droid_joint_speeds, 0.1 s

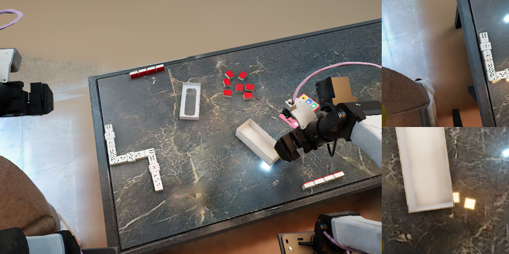R joints 1 67 48 -50 -10 -26, 249 -274 118, 34 18 -92, 49 -87 1, 94. L joints 14 76 96 -83 5 11, 270 358 308, 47 2 -88, 2 -100 -1, 94. Camera -124 33 792, 54 -4 -84, -8 -100 0

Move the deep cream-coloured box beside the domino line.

[0.05, 0.03, -0.12, 0.12, -0.02, -0.04, 0.00, 0.00, 0.00, 0.00, 0.00, 0.00, 0.00, 0.00]
